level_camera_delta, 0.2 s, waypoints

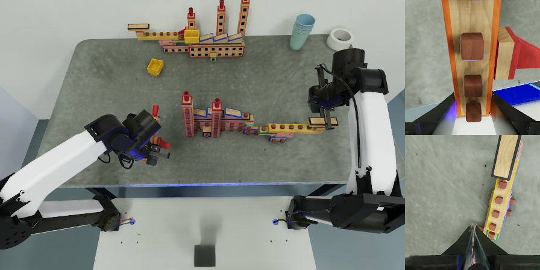R 316 586 424, -2 90 44, 12 43 -89, 0. L -183 670 293, 1 97 24, 98 4 -21, 32. Camera 823, -1 88 48, 100 1 0

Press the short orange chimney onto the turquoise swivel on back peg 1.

R543497490506513498500 L549485489521495497468
